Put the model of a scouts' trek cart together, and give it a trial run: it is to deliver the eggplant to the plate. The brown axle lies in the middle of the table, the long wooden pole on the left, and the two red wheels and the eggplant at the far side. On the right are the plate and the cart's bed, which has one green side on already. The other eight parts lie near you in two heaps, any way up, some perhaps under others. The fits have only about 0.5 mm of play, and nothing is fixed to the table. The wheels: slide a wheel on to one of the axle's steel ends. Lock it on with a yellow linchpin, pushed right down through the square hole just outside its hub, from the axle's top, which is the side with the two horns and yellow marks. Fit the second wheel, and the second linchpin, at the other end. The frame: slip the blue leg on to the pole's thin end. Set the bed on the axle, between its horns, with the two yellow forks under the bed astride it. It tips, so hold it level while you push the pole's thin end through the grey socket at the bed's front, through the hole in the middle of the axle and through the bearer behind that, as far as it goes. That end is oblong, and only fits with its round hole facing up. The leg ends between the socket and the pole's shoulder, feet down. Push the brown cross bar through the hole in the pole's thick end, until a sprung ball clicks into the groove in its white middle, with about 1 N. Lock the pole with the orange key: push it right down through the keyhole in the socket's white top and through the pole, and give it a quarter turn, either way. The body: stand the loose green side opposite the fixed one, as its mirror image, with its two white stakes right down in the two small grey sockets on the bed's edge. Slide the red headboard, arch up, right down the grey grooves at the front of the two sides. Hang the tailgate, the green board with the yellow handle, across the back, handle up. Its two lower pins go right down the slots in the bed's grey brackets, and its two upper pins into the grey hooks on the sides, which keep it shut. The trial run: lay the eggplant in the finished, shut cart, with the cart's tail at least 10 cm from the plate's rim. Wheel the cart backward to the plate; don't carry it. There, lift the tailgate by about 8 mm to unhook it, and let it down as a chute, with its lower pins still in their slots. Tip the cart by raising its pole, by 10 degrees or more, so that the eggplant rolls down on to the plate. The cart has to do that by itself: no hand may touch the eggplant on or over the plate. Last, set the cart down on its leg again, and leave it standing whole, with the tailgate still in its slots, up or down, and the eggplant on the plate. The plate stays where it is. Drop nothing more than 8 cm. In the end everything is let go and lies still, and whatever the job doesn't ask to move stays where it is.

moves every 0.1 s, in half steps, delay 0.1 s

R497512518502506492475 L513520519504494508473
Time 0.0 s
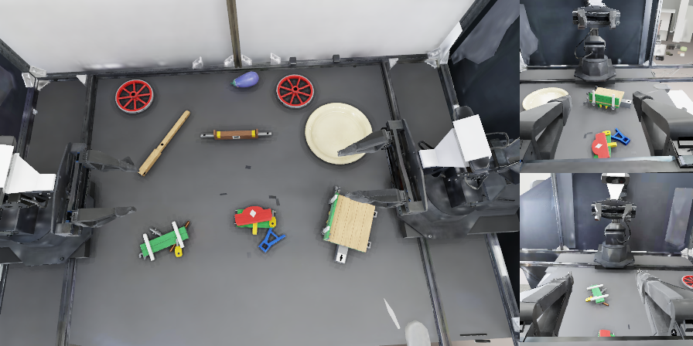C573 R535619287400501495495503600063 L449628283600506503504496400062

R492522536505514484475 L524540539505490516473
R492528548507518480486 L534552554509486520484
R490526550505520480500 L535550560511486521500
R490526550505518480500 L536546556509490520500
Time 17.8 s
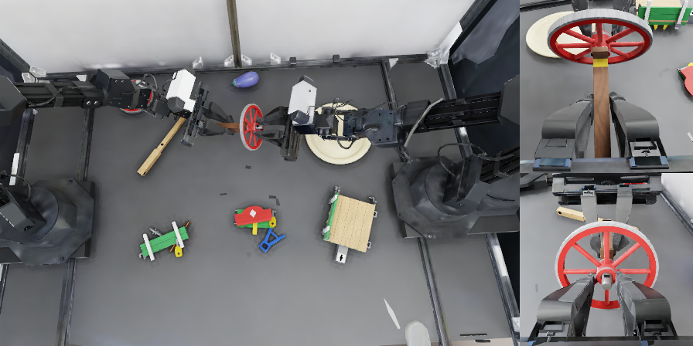C573 R498663329415547524527500596032 L485675332588544483480501402014

hold
hold
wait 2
R526488491
R555478482504500498500
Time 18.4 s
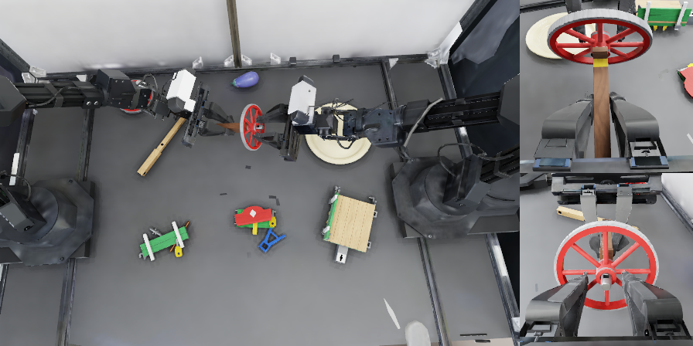C573 R498662329415546524527500596033 L485675331588544483480502402014

R569476477504498496500
R547482470515492489500
R524486465527486481500
R510500458531480473500
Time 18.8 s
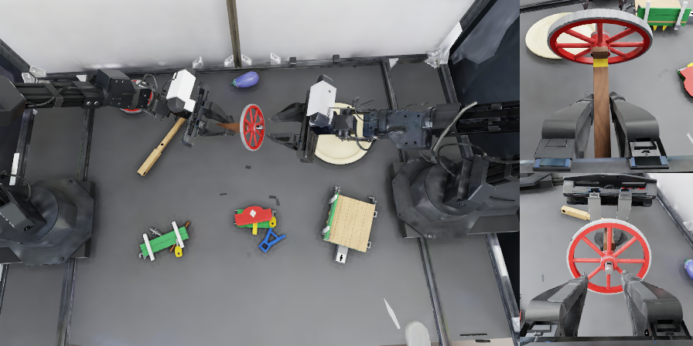C573 R506657325415547525525493597033 L485675331588544483480502402014

R504506454527480473500
R502506458527478473500
R500508458525478473500
R500516460521478469500
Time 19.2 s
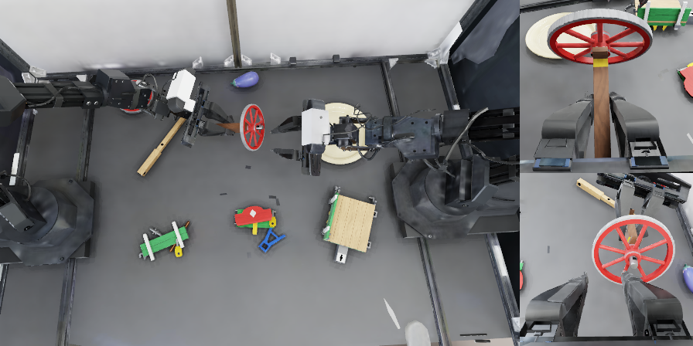C573 R506658315422558523506471595033 L485675331588544483480502402014

R498522462521476467500
R498522460521472469500
R500520462519472469500
R500520462515472471500
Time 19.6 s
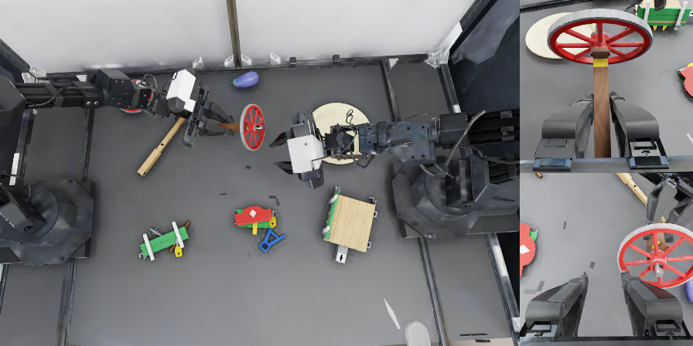C573 R505662307430569519483458589033 L485675331588544483480502402014

R500522460515472471500
R500522460513470471500
R500522460511468468500
R500522462509468468500
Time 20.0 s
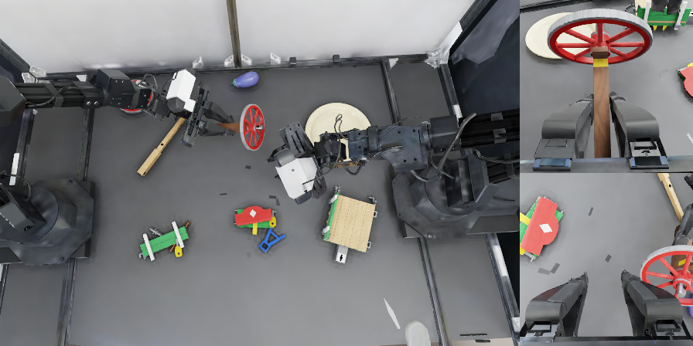C573 R505665301439578515462455581033 L485675331588544483480502402014

R500522462507468470500
R500522462505468472500
R500522462505466472500
R502522462503466472500
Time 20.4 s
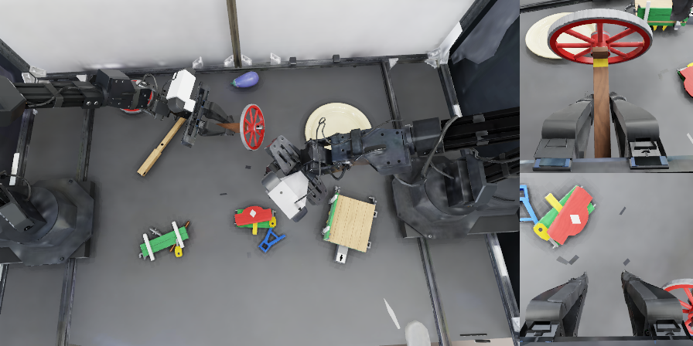C573 R505670293453588507436461566033 L485675331588544483480502402014

R502524462501466472500
R502526462497466472500
R502526462497464472500
R498524464495464474500
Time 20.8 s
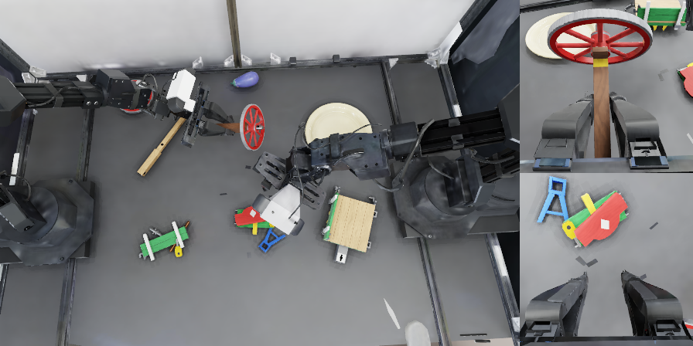C573 R506674287466594500420471552033 L485675331588544483480502402014

R496522464493464476500
R496524464491464476500
R496524464489462475500
R498526462487462477500
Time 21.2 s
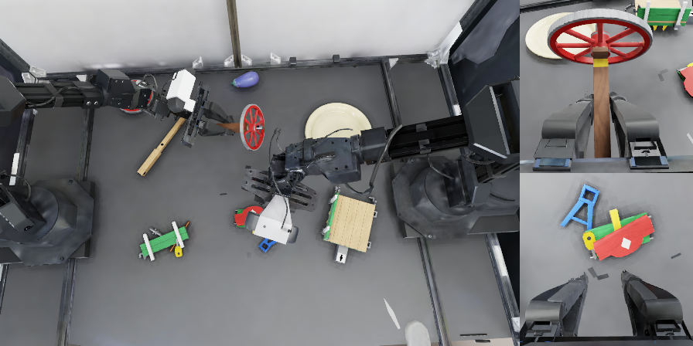C573 R505678281482598491407486533033 L485675331588544483480502402014

R502526464487466477500
R503520474491478484500
R505518482492486490500
R507518488494490494500
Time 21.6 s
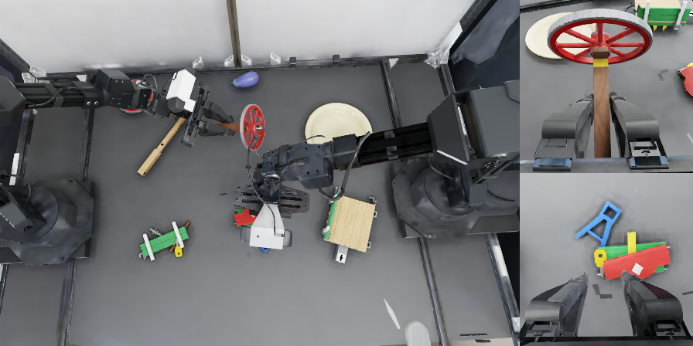C573 R506683276496598483401498516033 L485675331588544483480502402014

R506518490496492496500
R506516492496494496500
R506514490496496496500
R506516492498496496500
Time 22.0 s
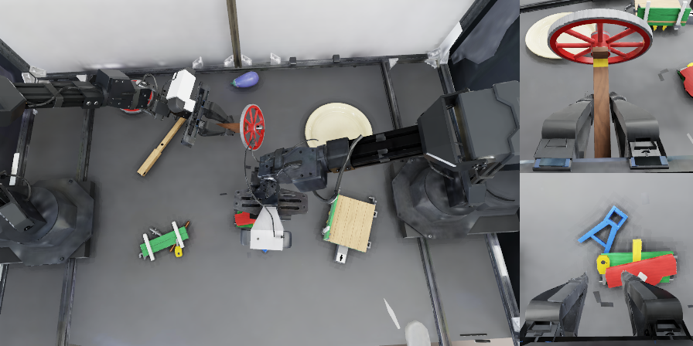C573 R506686275499598481401501513033 L485675331588544483480502402014

R506516492498494496500
R506512492498494496500
R508508494
R504500496
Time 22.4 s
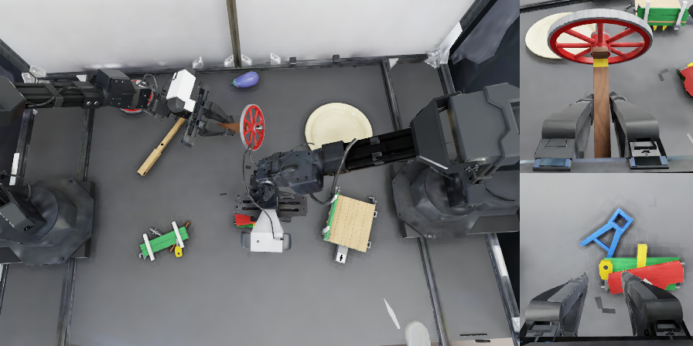C573 R507689274502598481401504511033 L485675331588544483480502402014

R504500496
R502498496
R504500496
hold
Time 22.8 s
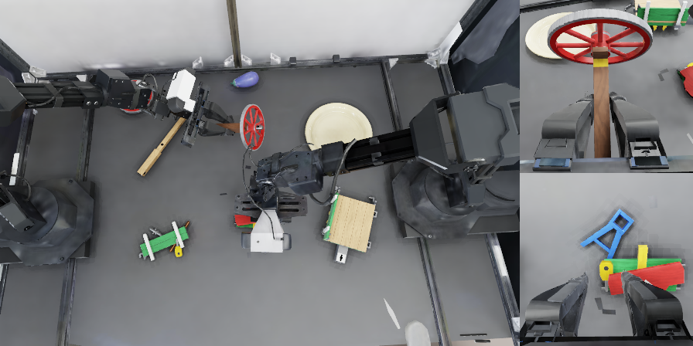C573 R507689274502598480401504510033 L485675331588544483480502402014

hold
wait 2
R502506500
R500512498498500502500
R502512498
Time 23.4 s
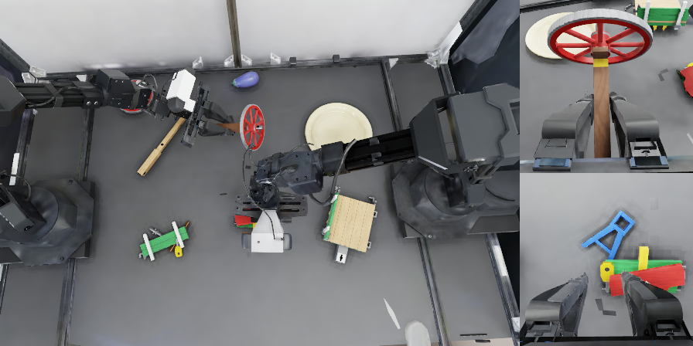C573 R507689274502598480401504510033 L485675331588544483480502402014

R506516498
R506520498500500500500
R508518498
R506520500
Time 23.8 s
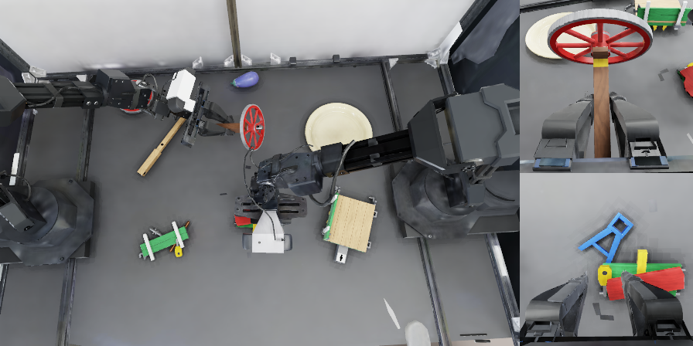C573 R507691274500598479400502509033 L485675331588544483480502402014

R508522498500500500500
R508518498
R508518498
R508520496
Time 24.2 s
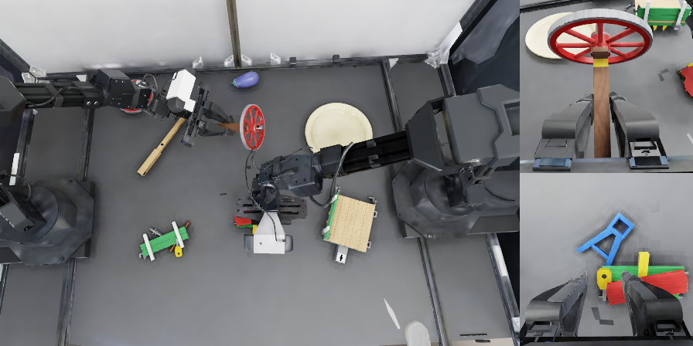C573 R507693273499598479400501509033 L485675331588544483480502402014

R506518498
R506518498
R508520498
R508518498
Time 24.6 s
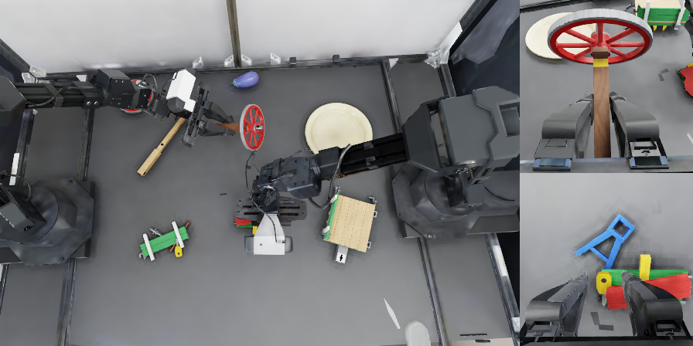C573 R507695273499598479400501509033 L485675331588544483480502402014

R508514498
R506508498
R506506500
R508506500
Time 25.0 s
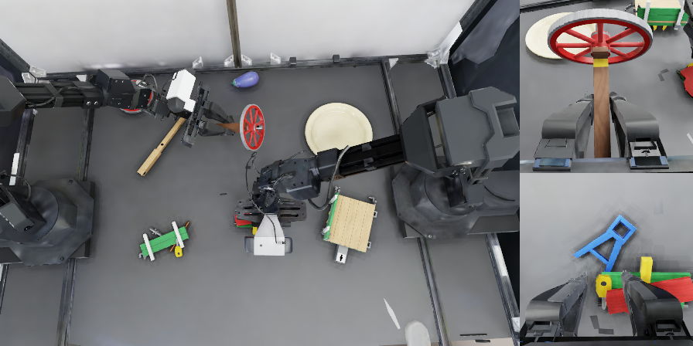C573 R507697273499598479400501509033 L485675331588544483480502402014

R506504500
R504504500
R504504500
hold
hold
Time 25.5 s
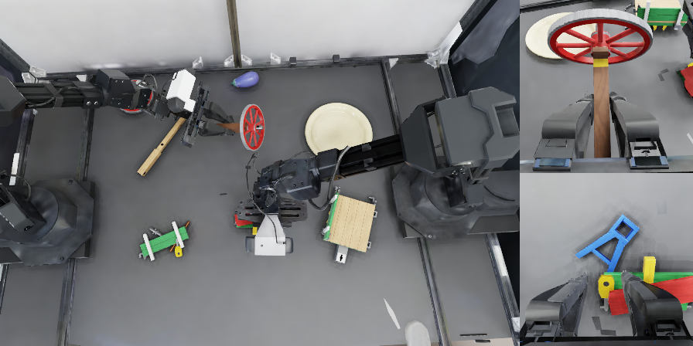C573 R508697273500598479400502509033 L485675331588544483480502402014

hold
hold
hold
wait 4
R500498500500500500466
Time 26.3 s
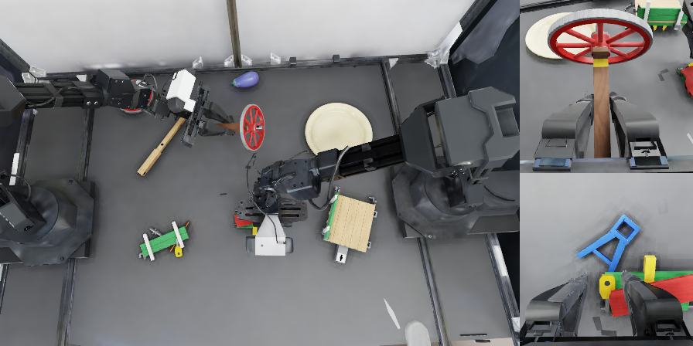C573 R508697273500598479400502509033 L485675331588544483480502402014

R500498500500500500466
R498500500500500500480
R500500500500500500486
R500498500500500500486
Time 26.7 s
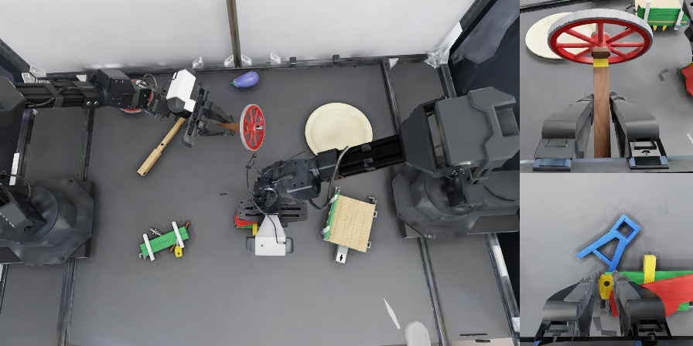C573 R508697273500598479400502509014 L485675331588544483480502402014

R500498500500498500486
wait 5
R501492488500500502490
R503484478
R501460472500500506490
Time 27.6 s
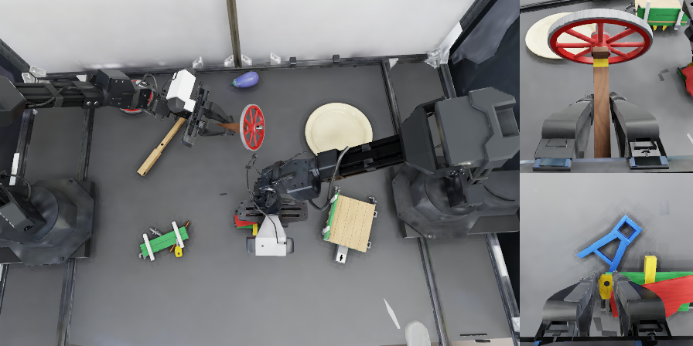C573 R508697272500598479400502509014 L485675331588544483480502402014

R497438474498502506490
R500434500502514510490
R501436518507526514490
R497448534509534520490
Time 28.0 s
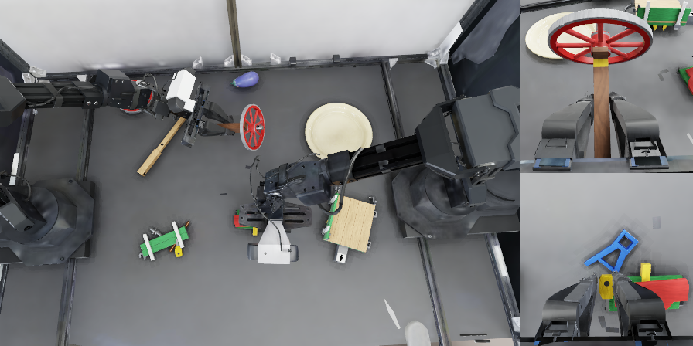C573 R509689269496598479401499513014 L485675331588544483480502402014

R492460542509538522490
R488466546507540524490
R488466548507542524490
R488468554505544526490
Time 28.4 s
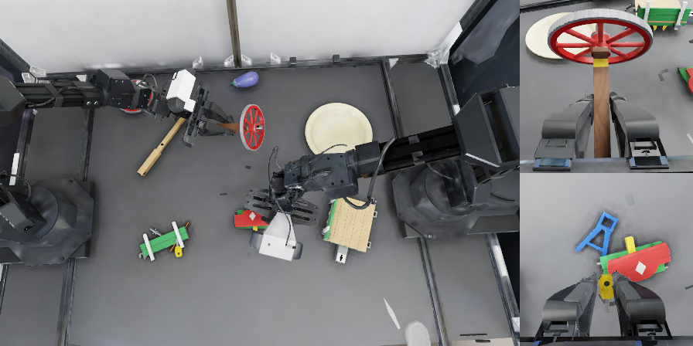C573 R507682274480597487407485533014 L485675331588544483480502402014

R488468554503542528490
R488468554501542528490
R488466554499542528490
R488466552497540528490
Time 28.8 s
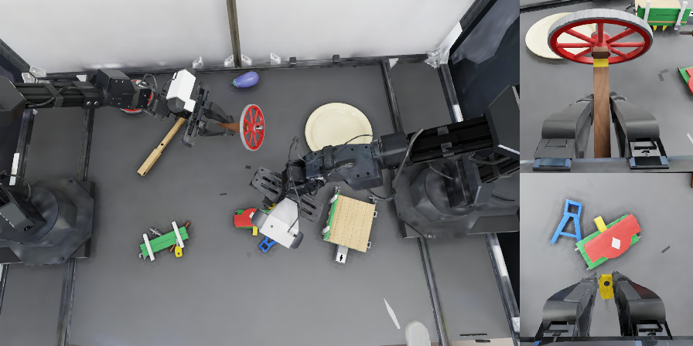C573 R504676281463593495421471554014 L485675331588544483480502402014

R488468554497540528490
R488468556495540530490
R488466554493540530490
R488466554491538530490
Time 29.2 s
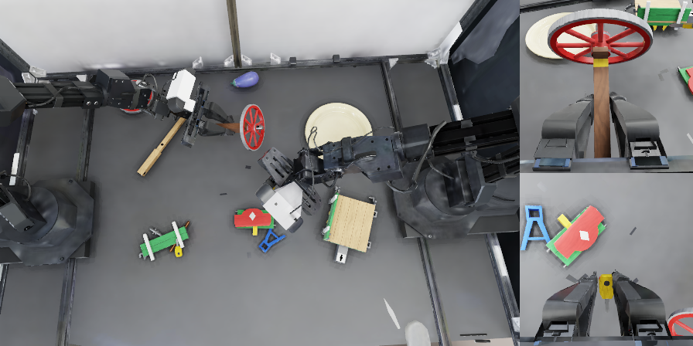C573 R502670289448585503441461571014 L485675331588544483480502402014

R488466556491538532490
R490468556489536532490
R488466556487534531490
R488464556485534531490
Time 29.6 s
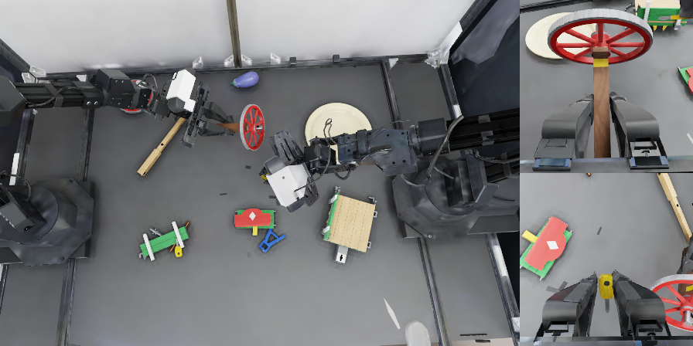C573 R500663297435575510465458584014 L485675331588544483480502402014

R490466556485534533490
R490464556483532533490
R490466556483528533490
R489464558481528533490
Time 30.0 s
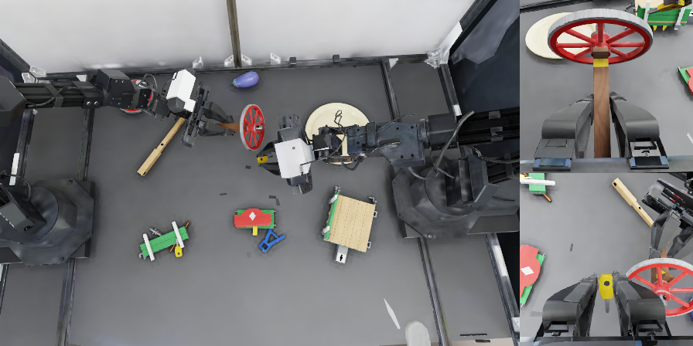C573 R498656306424563516489463592014 L485675331588544483480502402014

R489464558478528535490
R489468558476526535490
R489476558475524533490
R489474558477520533490
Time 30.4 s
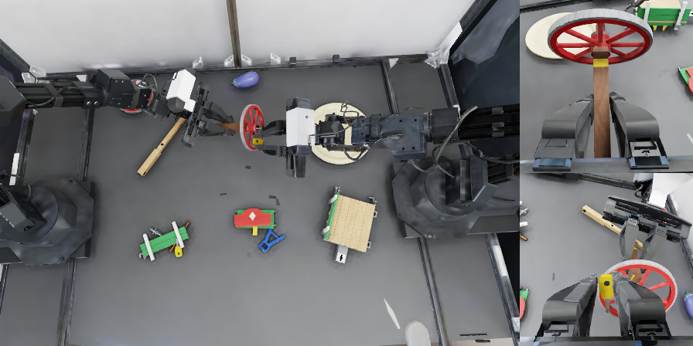C573 R497650315415549521511476597014 L485675331588544483480502402014

R488474556477518533490
R490476554477516531490
R492482548479514527490
R494488540483510521490
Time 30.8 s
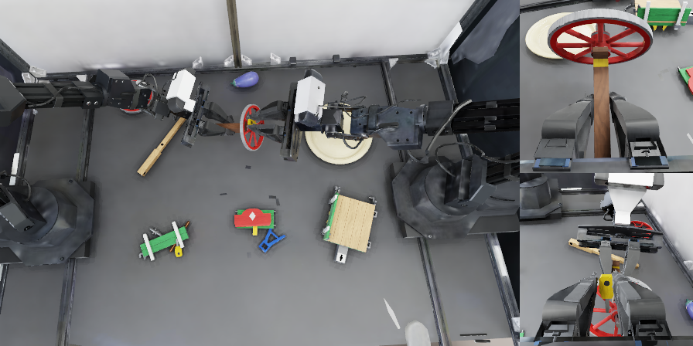C573 R495644324410535524524494597014 L485675331588544483480502402014

R497496526489506514490
R499510516494504506490
R499518512
R500524510
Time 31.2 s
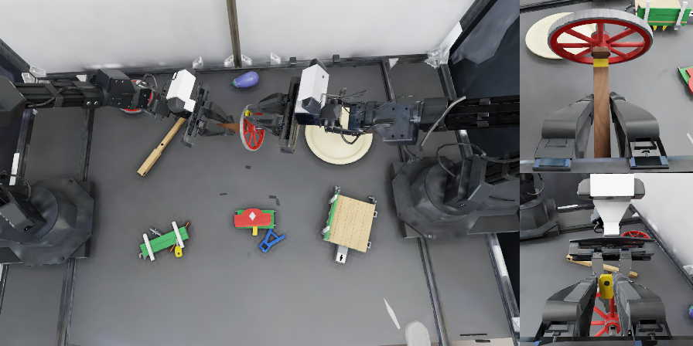C573 R495643327408530525527502596014 L485675331588544483480502402014

R500524510
R502524510500502502490
R501522512
R501518512
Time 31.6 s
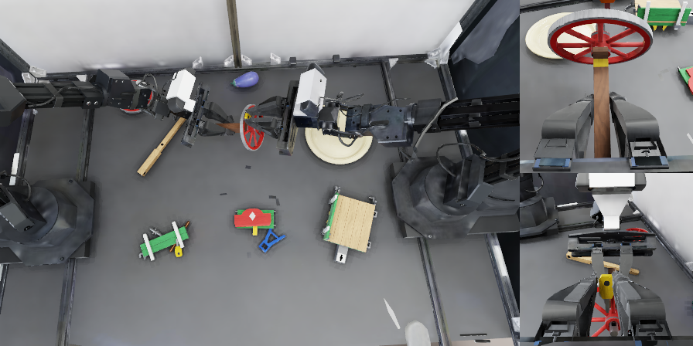C573 R494646327408529525527502596014 L485675331588544483480502402014

R503512512
R504510510
R504508510
R504506510
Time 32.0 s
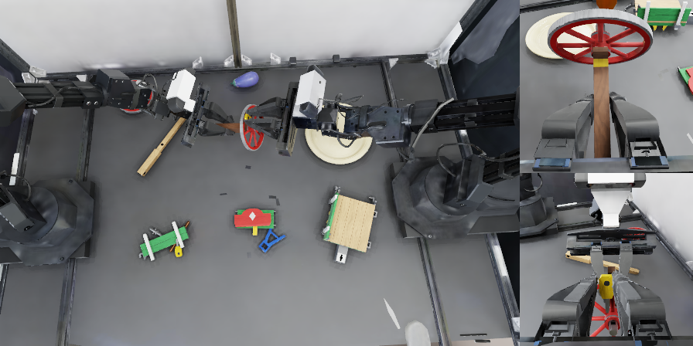C573 R494647328408529525527503596014 L485675331588544483480502402014

R504506510
R504506508
R502504504
hold
hold
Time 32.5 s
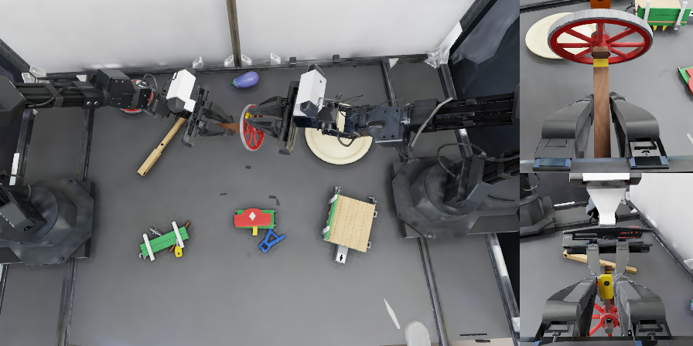C573 R495648329408529526528503596015 L485675331588544483480502402014

hold
R502506500498500498490
R504512500498500496490
R504512500
R504510500
R502506500
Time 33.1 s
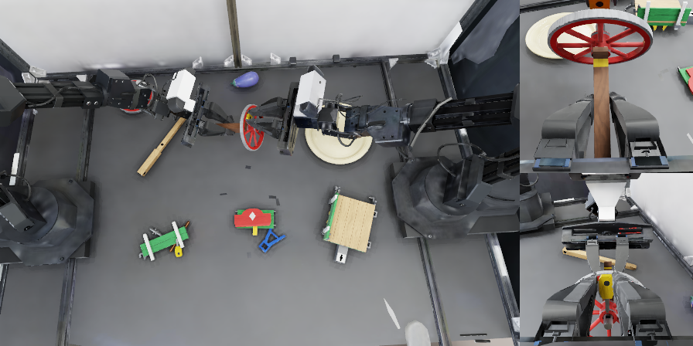C573 R495650329408531526528502596015 L485675331588544483480502402014

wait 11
R500500500
R502502500
R504502502
R504502500
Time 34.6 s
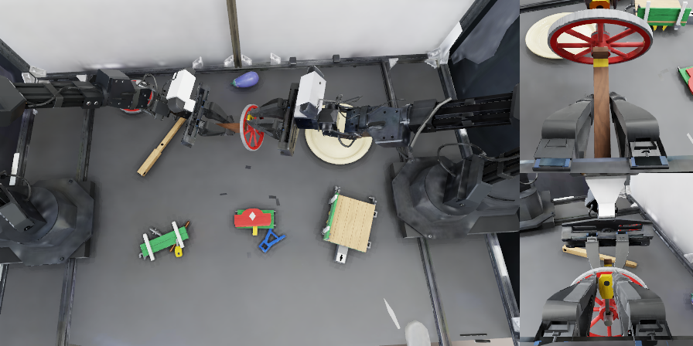C573 R496650329409531526528503596015 L485675331588544483480502402014

R504506500
R504508500
R506512500
R506516498502502498490
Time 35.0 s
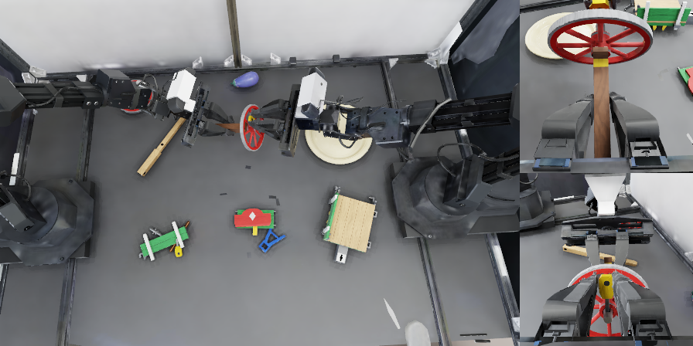C573 R496651329408531526528504596015 L485675331588544483480502402014

R506516498
R506516498
R506516496
R506514496
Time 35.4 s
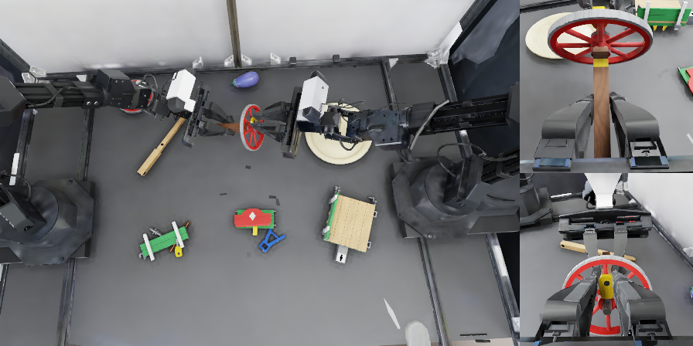C573 R497654329409531527529503596015 L485675331588544483480502402014

R504510496
R500504498
R500504498
R502504498
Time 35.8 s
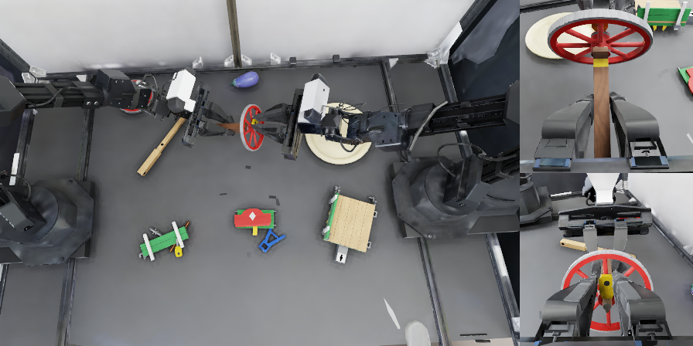C573 R498655328409531527529503596015 L485675331588544483480502402014

R500504498
hold
R500504498
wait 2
R500502500500500498516
R502502500500500498516
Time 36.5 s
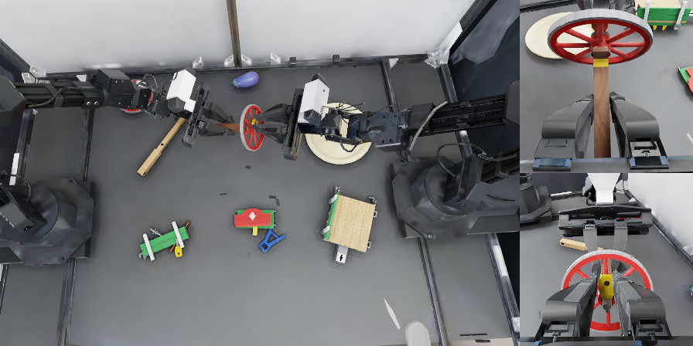C573 R498655328409531527529502596016 L485675331588544483480502402014

R500502500500500498513
hold
R498496500
R498496500
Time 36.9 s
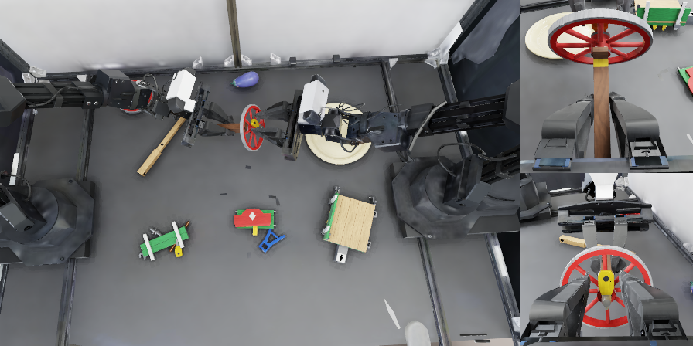C573 R498656328409533527529502596029 L485675331588544483480502402014

R498496500
R526484493 L514526509502500506490
R553472488 L525548517503500512490
R565470485500500502500 L529562519503500514490
R542482492 L525562513503500514490
R520494501 L520558511501502512490
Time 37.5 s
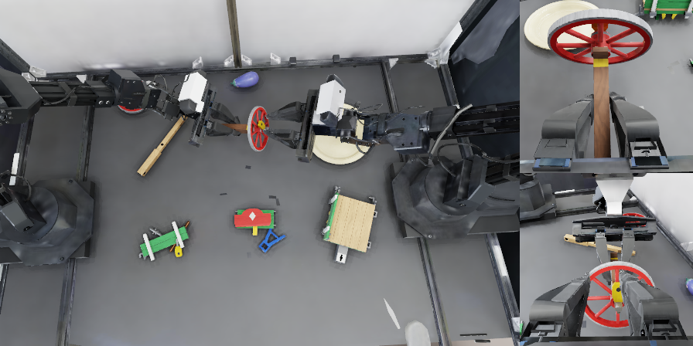C573 R505652326409532526528501596029 L488682334586549484480502402014

R508502504 L514552509501500512490
R504500504 L510542506502500510490
R506504506 L508530504500500506490
R504502504 L502526500
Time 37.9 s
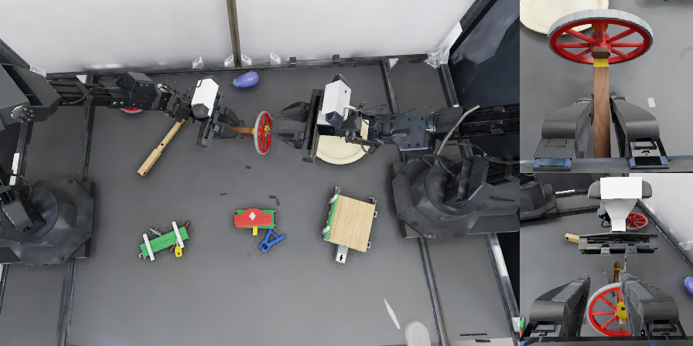C573 R506651325409532526528501596029 L491689335583554484479502402014

R504500504 L498522498
L496520498500500502490
L494522494
L492524492
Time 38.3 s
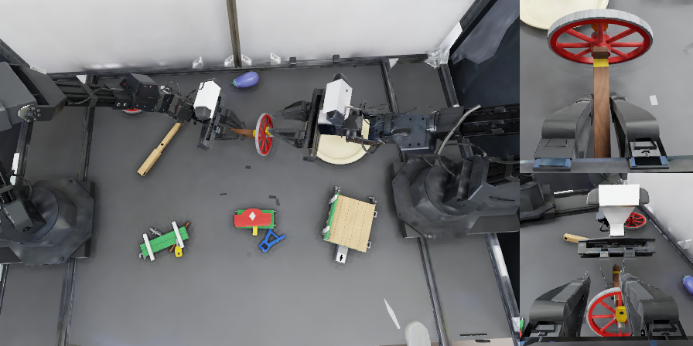C573 R507651326409532527529502596029 L491691335582554484480502402014

L490526492498500504490
L492522494
L492518494
L494514496
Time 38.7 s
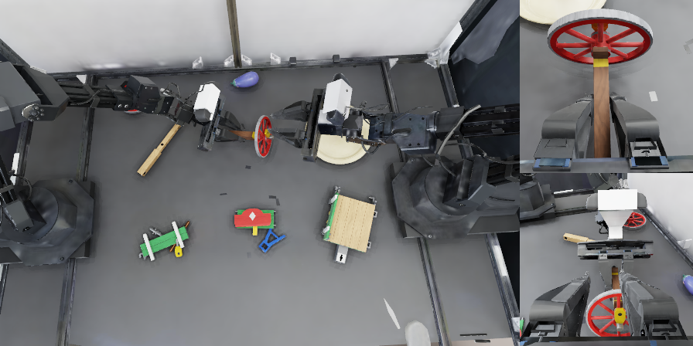C573 R507651326409532527529502596029 L490693335582555484480501402014

L494514496
L494512494
L496512494
L496510496
L498506498
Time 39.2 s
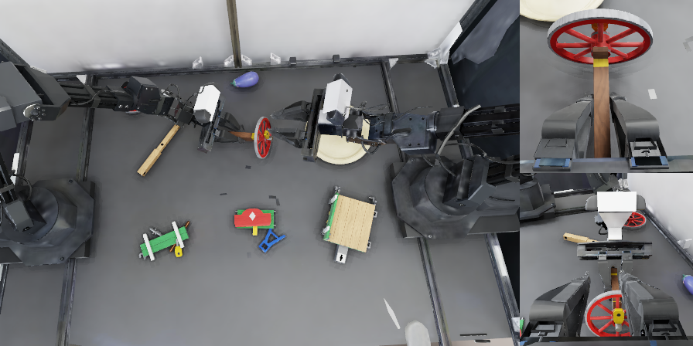C573 R507651326409532527529502596029 L490694334582555483480501402014

hold
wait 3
L500504500
L500508500
L500512500
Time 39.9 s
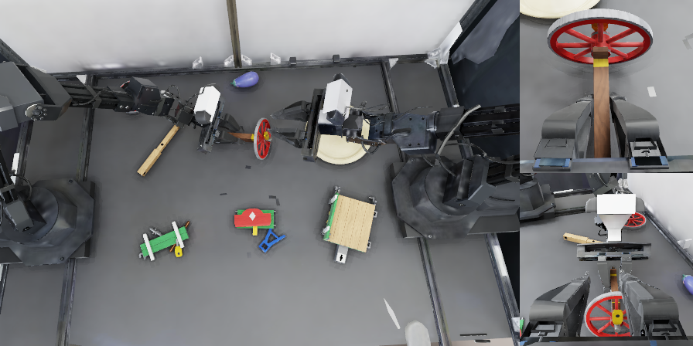C573 R507651326409532527529502596029 L490695334582555483479501402014

L500514500
L500510498
hold
hold
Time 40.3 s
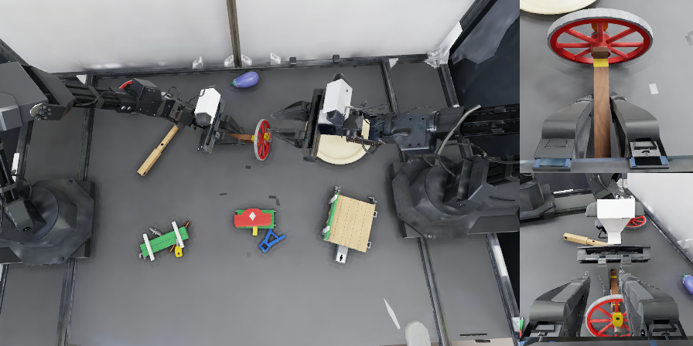C573 R507651326409532527529502596029 L490697334582555484480501402014

L498504498
hold
L498502500500500502514
L500502498500500502514
L500502498500500502512
hold
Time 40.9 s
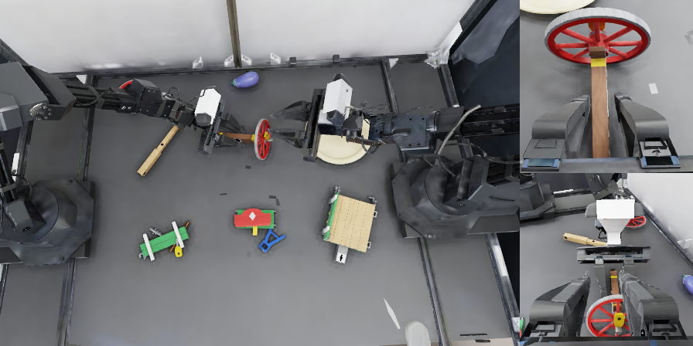C573 R507651326409532527529502596029 L490697334581556483479501402026

hold
hold
hold
L486472507502498498500
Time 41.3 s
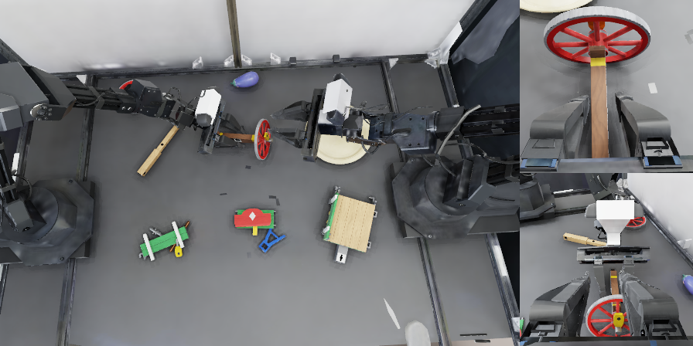C573 R507651326409532527529502596029 L489697334581556483479501402027

L475444511504498498500
L467420517506496496500
L455424532520486497510
L446442540532478501510
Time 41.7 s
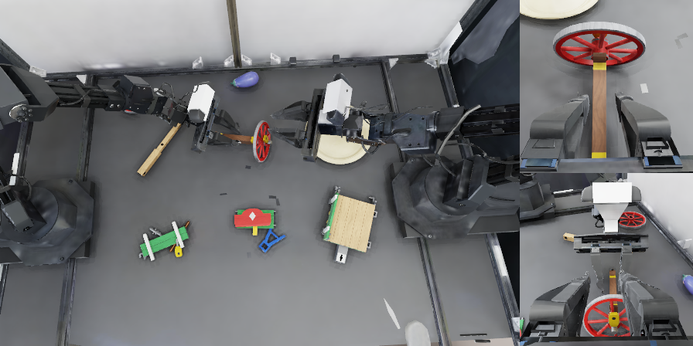C573 R507651326409532527529502596029 L484689334581557487481504402031

R482516505499502486507 L442456539538472506506
R465536512497504470507 L442464541538470510500
R453542516498504462500 L440472541535470514500
R454544510498502460500 L440476537535472516500
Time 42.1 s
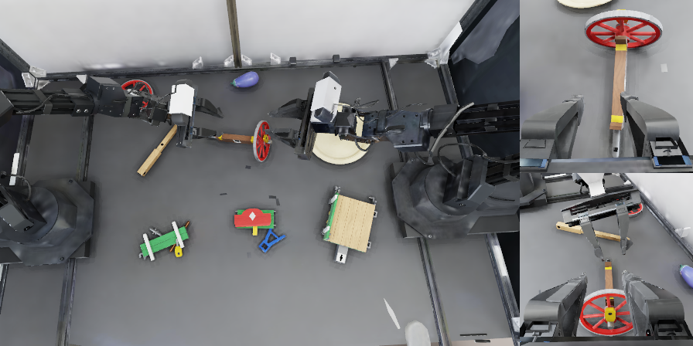C573 R504656329414542529532500595035 L475684340578561510495523403037

R456544508496502460500 L438480535533476519500
R454540506494502460500 L436482533531476521500
R454540506492500460500 L432482537529476525500
R456540506490500460500 L430488537525474529500
